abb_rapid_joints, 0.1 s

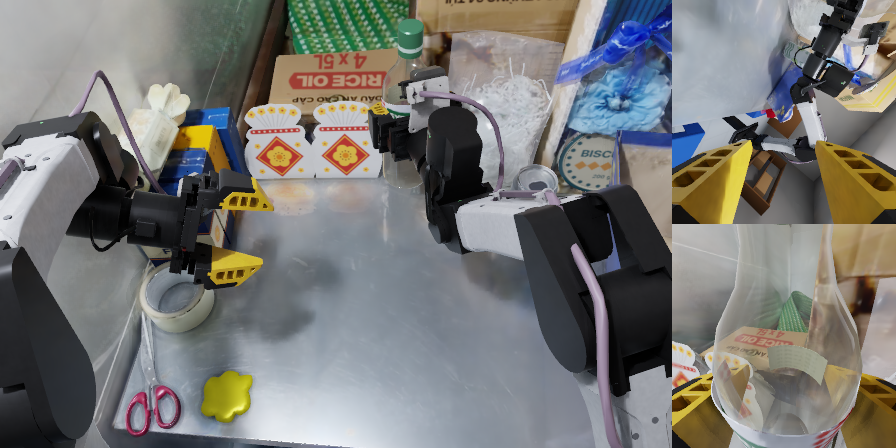R joints 20 134 85 45 3 0, 612 -13 158, 95 30 -6, 30 -95 0, 74. L joints 15 105 86 -90 66 -10, 325 159 225, 11 -91 -39, 54 -27 80, 64. Camera 0 11 696, 58 10 -81, 7 -99 -8
T_ROB_R: MoveAbsJ [20.2,133.7,85.0,45.5,3.0,-0.3], vmax, fine, tool0;
T_ROB_R: g_MoveTo 74.3;
T_ROB_L: MoveAbsJ [14.9,105.4,86.4,-89.9,66.2,-10.0], vmax, fine, tool0;
T_ROB_L: g_MoveTo 63.9;

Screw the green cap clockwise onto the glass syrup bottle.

T_ROB_R: MoveAbsJ [20.2,134.7,85.0,46.6,2.8,-0.8], vmax, fine, tool0;
T_ROB_R: g_MoveTo 33.4;
T_ROB_L: g_MoveTo 64.2;
